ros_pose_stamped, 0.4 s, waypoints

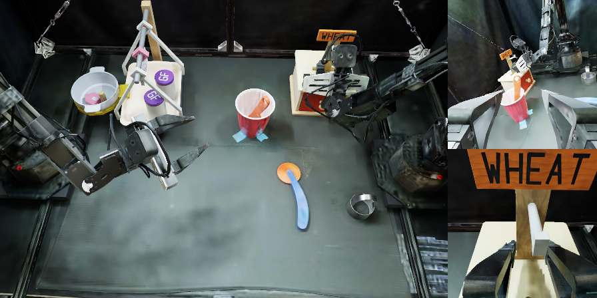R 253 -258 146, 98 -4 -21, -3 -100 4, 28. L -33 61 228, 52 -85 -3, -81 -48 -33, 54. Camera -427 -3 812, 52 1 -85, 3 -100 0
right_pose: {position: {x: 0.2531, y: -0.2583, z: 0.1460}, orientation: {x: 0.779, y: 0.001, z: 0.627, w: 0.028}}
right_gripper: {position: 0.0276}
left_pose: {position: {x: -0.0333, y: 0.0615, z: 0.2283}, orientation: {x: 0.556, y: -0.453, z: 0.656, w: 0.234}}
left_gripper: {position: 0.0539}

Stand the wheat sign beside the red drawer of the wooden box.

right_pose: {position: {x: 0.2533, y: -0.2586, z: 0.1442}, orientation: {x: 0.780, y: 0.001, z: 0.626, w: 0.028}}
right_gripper: {position: 0.0482}
left_pose: {position: {x: -0.0332, y: 0.0614, z: 0.2282}, orientation: {x: 0.557, y: -0.453, z: 0.656, w: 0.234}}
left_gripper: {position: 0.0541}
